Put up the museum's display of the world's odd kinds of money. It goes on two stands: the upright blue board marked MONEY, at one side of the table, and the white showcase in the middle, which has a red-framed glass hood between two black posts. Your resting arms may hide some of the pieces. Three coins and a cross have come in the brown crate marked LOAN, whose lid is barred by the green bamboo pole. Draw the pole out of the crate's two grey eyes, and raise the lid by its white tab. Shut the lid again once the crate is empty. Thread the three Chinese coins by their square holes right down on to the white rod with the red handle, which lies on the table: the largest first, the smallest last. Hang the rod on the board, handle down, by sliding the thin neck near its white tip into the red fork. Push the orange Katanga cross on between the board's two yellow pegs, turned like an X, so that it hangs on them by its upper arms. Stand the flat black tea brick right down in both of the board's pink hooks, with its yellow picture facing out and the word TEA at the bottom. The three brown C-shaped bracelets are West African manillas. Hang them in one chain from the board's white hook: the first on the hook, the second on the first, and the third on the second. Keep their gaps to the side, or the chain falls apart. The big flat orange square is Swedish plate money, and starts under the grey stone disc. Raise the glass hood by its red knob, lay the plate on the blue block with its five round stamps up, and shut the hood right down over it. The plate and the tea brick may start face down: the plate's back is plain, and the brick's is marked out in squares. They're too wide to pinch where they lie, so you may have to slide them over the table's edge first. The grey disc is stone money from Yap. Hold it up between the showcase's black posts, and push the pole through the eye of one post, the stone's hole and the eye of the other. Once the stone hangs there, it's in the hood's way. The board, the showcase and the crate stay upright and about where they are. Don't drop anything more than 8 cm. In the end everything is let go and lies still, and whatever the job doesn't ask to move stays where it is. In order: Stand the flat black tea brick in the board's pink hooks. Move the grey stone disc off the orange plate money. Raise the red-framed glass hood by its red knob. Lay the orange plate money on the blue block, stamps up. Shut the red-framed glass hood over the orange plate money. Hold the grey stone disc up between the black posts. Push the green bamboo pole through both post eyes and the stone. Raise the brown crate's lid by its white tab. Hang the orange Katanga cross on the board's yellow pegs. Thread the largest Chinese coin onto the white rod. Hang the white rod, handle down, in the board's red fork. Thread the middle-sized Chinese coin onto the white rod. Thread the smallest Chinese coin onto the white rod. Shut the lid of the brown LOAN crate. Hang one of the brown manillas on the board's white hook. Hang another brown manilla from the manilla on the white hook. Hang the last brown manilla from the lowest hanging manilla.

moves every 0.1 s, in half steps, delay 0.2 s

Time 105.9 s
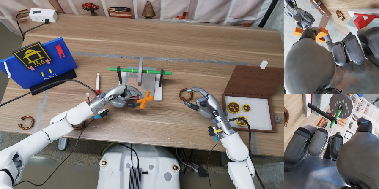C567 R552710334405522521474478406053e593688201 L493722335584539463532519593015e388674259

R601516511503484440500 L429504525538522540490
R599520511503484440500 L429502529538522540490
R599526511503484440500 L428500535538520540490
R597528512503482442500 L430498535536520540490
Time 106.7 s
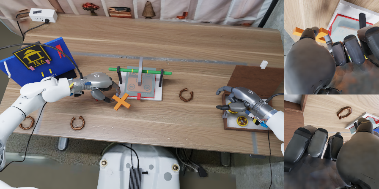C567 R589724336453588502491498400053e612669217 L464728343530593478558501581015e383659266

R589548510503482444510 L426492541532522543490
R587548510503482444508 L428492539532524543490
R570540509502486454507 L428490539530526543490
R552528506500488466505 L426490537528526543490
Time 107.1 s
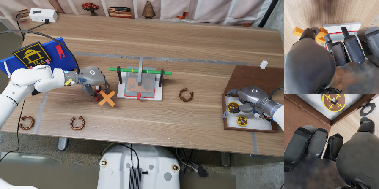C567 R608735337493600500504501400065e615663224 L448729351496600499571504571015e382653269

R526512505501494482500 L426490537528526543490
R508500504 L426490537526526545490
R500498504 L426492535522528545490
L425492533522528545490
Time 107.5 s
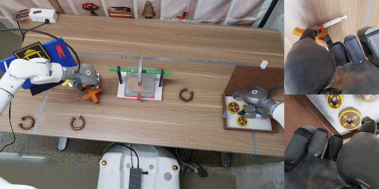C567 R614739338509600501509500400069e616662226 L431730358465591521580517558015e382648271

Re494512500 L425494531520528547490
Re494514500 L425496529516528547490
R500496502 L423496528514528547490
R502496502 L425494527514528549490
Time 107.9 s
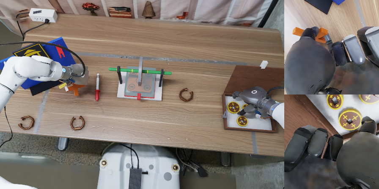C567 R614740338509600501509500400069e615662226 L413729365442570543580538546015e382645273

L427494523512528549490
L425496521510526550490
L439496513508522540490
L454498506503516532490
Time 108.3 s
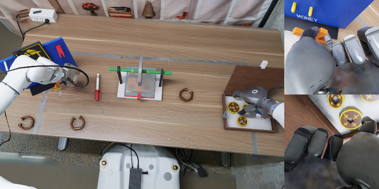C567 R614739338509600501509500400069e615663226 L396727372432540561569562536015e382644273

L476500503501508516490
L496502498
hold
hold
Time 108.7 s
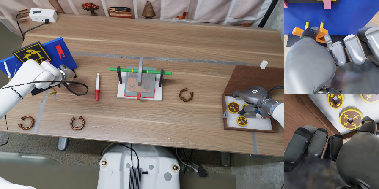C567 R614739338509600501509500400069e615663226 L390727373432530566563571533015e381643273

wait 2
L494498510
L487496521500502498490
L487496527
L487498525
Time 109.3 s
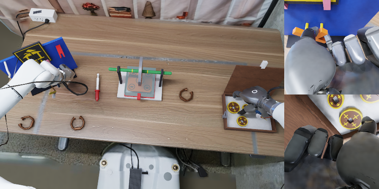C567 R614739338509600501509500400069e615663226 L389727375432531567564570532015e382643274

L491500524
L489500525
L495500514
L498500504
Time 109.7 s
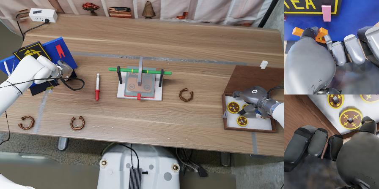C567 R614739338509600501509500400069e615663226 L386726379433531567564570532015e383643275

L500502500
L500506500
L500506500
hold
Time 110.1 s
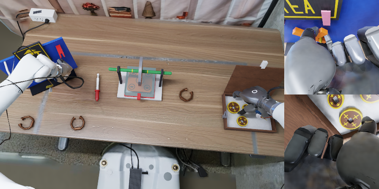C567 R614739338509600501509500400069e615663226 L386726380432531567564570532015e384643276

hold
hold
hold
hold
hold
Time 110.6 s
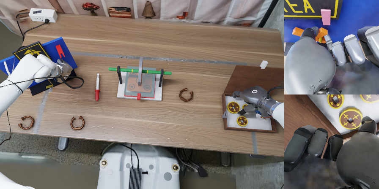C567 R614739338509600501509500400069e615663226 L386727380433531567564570532015e384643276

L500500500500500500516
L500498500500500500516
L500500500500500500511
hold
L507500486
L515500473
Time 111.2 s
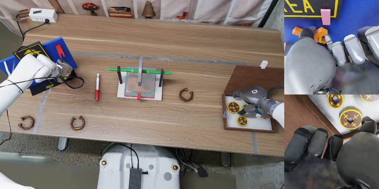C567 R614739338509600501509500400069e615663226 L386727380433531567564570532025e383643276

L526502453
L531502440498500498500
L566514445489506476500
L594524456480510457500
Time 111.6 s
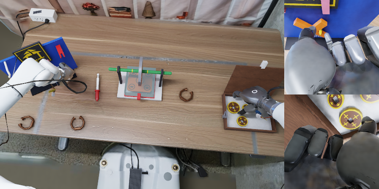C567 R614739338509600501509500400069e615663226 L391727372432531567564570532026e381643273

L603522467478510449500
L599520471480508449500
L595520474480506449506
L597526472478508449506
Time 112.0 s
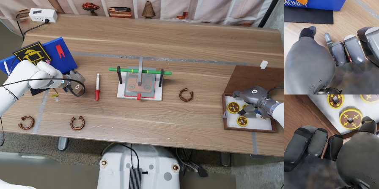C567 R614739338509600501509500400069e615663226 L412733363454562564587547517025e380643271

L601530469476508449505
L603534465476508449500
L581530472480506459500
L561526477485504469500
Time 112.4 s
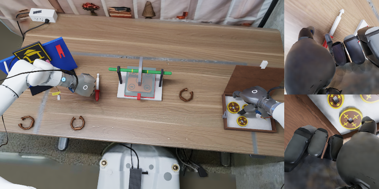C567 R614739338509600501509500400069e615663226 L434737357486583554599513506032e383646274

L532516489491502484500
L508508496
hold
hold
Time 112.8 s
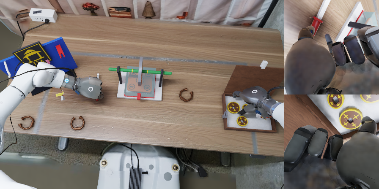C567 R614739338509600501509500400069e615663226 L442741354498588548600500503032e386649276

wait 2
R500514500 L500510500
R500530500 L500524500
R498544498 L502538498
R498548498 L502548498500502500500
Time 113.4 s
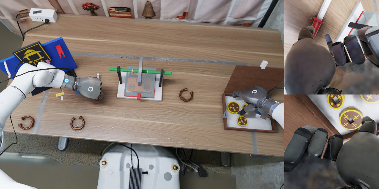C567 R614742338509600501509500400069e614664227 L442742355498588548600500503032e387650276

R498538498 L500538496
R500526500 L500528496
R500512502500500502490 L500518498500500500496
R500504500500500502490 L502514498
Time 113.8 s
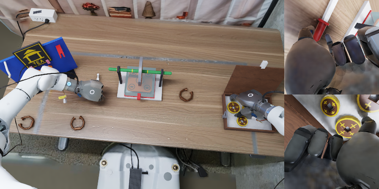C567 R614749338509600501509500400069e613667228 L442749355499588548600500502032e389653277

R500504498498500500460 L500512498498500500487
R502504498498500500460 L500510498498500500488
R502504498500500500460 L500506500500500500478
R502504498500500500460 L500502500500500500483e498488504
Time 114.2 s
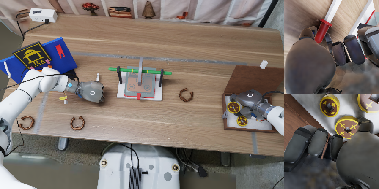C567 R614749338508600501510500400057e613667229 L442752355499588548600500502018e389654278

R500504498498500500460 L500502498500500500488e498488504
R500504498 L496502498500500502488
R500504498 L494502500500500502488
L496502498
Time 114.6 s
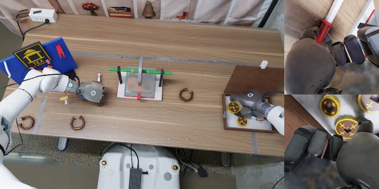C567 R614749338508600501510500400057e613667229 L442752355499588548600500502015e390653278

R500478498
R500452498
R502434504 L500476498
R502432510 L500450498
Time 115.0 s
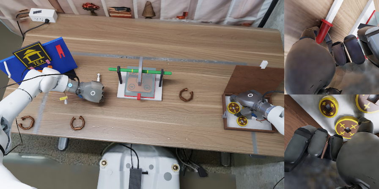C567 R614747336508600499510498400057e613666229 L442752355499588548600500502015e389652278

R502458506 L502434506
R500480506 L507432512
R498492504 L506458510
R498492506 L504480508
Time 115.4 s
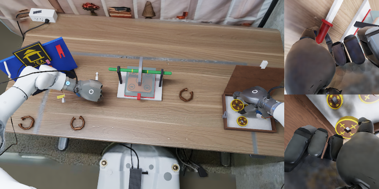C567 R614739337508600499510499400057e615663227 L441743353498588547600501502015e387649277

R498490506 L504492504
R498490506 L504492502
R498492504 L504494502
R500494504 L504494504
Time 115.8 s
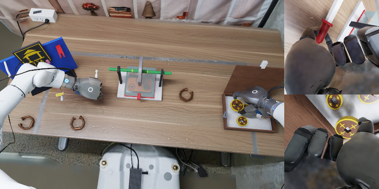C567 R614739337508600500510499400057e615663227 L441741354498588548600501502015e386647277

R502496502 L502494504
L502496502
hold
hold
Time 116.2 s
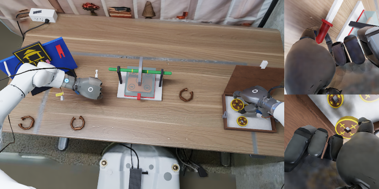C567 R614738338508600500510499400057e615663227 L442741354499588548600501502015e385647276

hold
R476482501500494506490 L505486474506504510490
R452464500501488514490 L512472447511508522490
R422440500501482522490 L536456418520516533490
R404428498499478526490 L556446407530522541490
R396420499499476526490 L595450424538526538490
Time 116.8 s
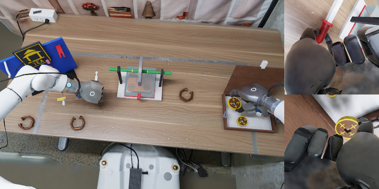C567 R605731338498600501517501401057e615662229 L443737346487582555599516499015e381644272

R396420501499478526490 L622462450544526534490
R394422501497480524490 L635472468551520522490
R392424501495482524490 L637480470555516512490
R390424503491484522490 L621490468554508502490
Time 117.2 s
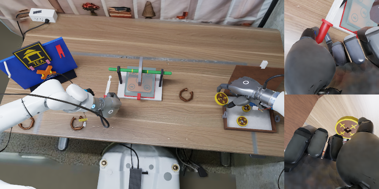C567 R584714337479598498531505405057e615661233 L463727338478555581591541497015e381646271

R390426505487488521490 L614496465554506494490
R384428509483490517490 L600504461552504490490
R382430511481492515490 L596510458549502488490
R375434514480496509490 L576518458538500490490e551592476
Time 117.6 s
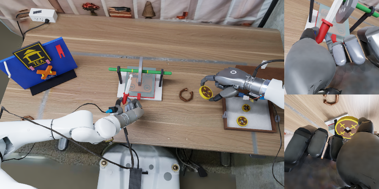C567 R562699339464592487537501407057e614660239 L484721338480513597592538514015e390660273

R375440518480498503490 L560524463526502493490e545574476
R367448518480498495490 L529520477512500495490
R365456522481500487490 L509518486
R361468524487500477490 L502508496
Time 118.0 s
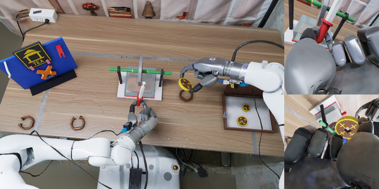C567 R539688343462588472537487408057e609661251 L496722333480492598594528521015e397673271

R359476525489498468490 L502500498
R379486518493496468490e439456609
R403490514497494470490e448442590
R452498508499496480490
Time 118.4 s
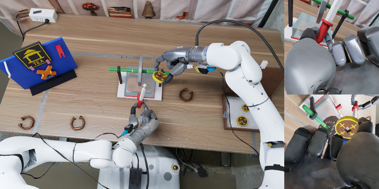C567 R513684348478591464532471410057e600659268 L496723333480493598594528521015e398675270

R480498501502498494490
R502504500
R500506498
R500504498
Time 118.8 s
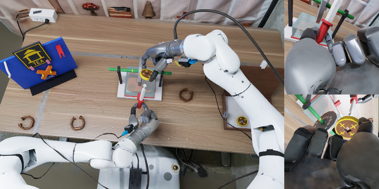C567 R507683349486592464530469410057e595653277 L496723333480493598594528521015e398675270

R500504498
R498504498
hold
hold
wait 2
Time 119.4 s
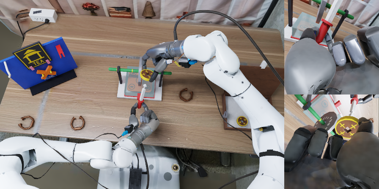C567 R507684349486592464530469410057e595654276 L496723333480493598594528521015e398675270

R496516492
R493532484500500498490
R493542478500500496490
R493544478e515498487
R495526486e514490491
R502510494
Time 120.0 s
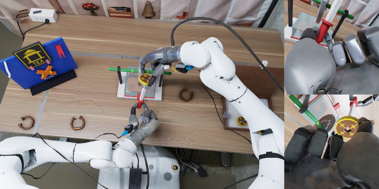C567 R505690346487593464530469410057e596655275 L496723333480493598594528521015e398675270

R500504498
R498510496
R498518492
R498520492
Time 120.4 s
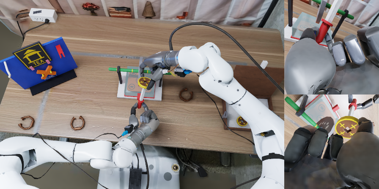C567 R505693344487593464530469410057e597655273 L496723333480493598594528521015e398675270

R498522492
R496524490e508496494
R495532484e508498492
R495536480 L500498502
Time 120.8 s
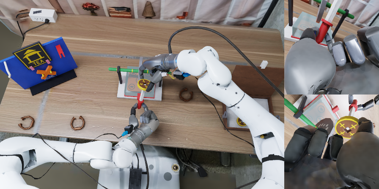C567 R504696344487593465529470409057e598656272 L496723332480493598593529521015e398675270

R493534484
R493538482
R493544480
R491546480
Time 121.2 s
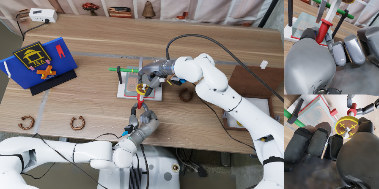C567 R503703341487593465529469409057e599658270 L496723332480493598594528521015e398675270

R491548478
R491546478
R495528484
R500512492
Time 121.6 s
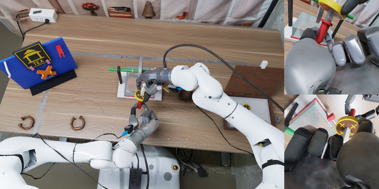C567 R501712337487593465529469409057e599661268 L496723332480493598594528521015e398675270

hold
hold
R500500500502500498527
R500500500502500498527
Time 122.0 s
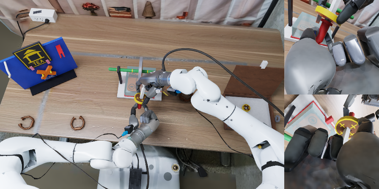C567 R501713336487593464529469410057e599662268 L496723332480493598594528521015e398675270

R500500498500500500521
hold
R506480510
R509462518
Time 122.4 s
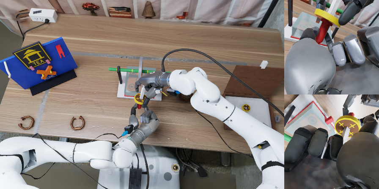C567 R500713336488593464529469410077e599661268 L496723332480493598594528521015e398675270

R513432531
R516416537
R518406543
R518406543
